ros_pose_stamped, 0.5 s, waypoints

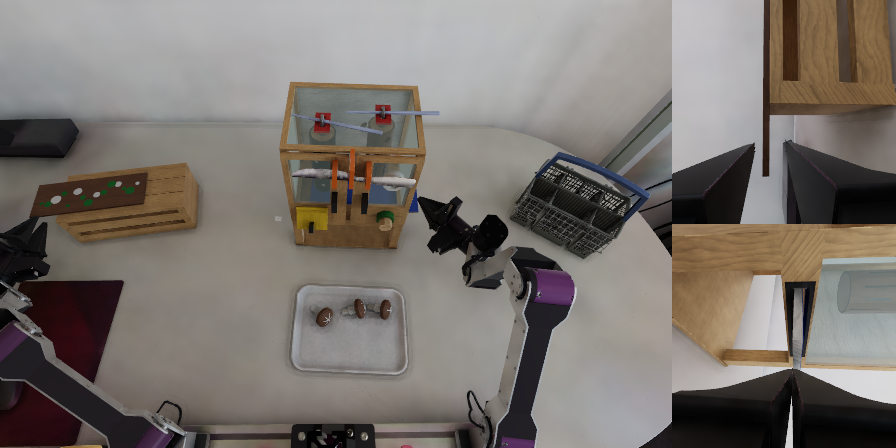R 520 -224 118, 78 63 0, 0 -1 100, 0. L 465 703 105, 99 -15 0, 0 0 -100, 29. Camera 5 1 848, 52 -1 -85, -1 -100 1
right_pose: {position: {x: 0.5197, y: -0.2240, z: 0.1176}, orientation: {x: 0.308, y: 0.636, z: 0.640, w: 0.302}}
right_gripper: {position: 0.0000}
left_pose: {position: {x: 0.4654, y: 0.7028, z: 0.1053}, orientation: {x: -0.460, y: 0.537, z: -0.537, w: 0.460}}
left_gripper: {position: 0.0293}

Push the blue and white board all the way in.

right_pose: {position: {x: 0.5198, y: -0.1963, z: 0.1192}, orientation: {x: 0.303, y: 0.638, z: 0.637, w: 0.308}}
left_pose: {position: {x: 0.4472, y: 0.7047, z: 0.1067}, orientation: {x: -0.457, y: 0.538, z: -0.541, w: 0.457}}
left_gripper: {position: 0.0297}
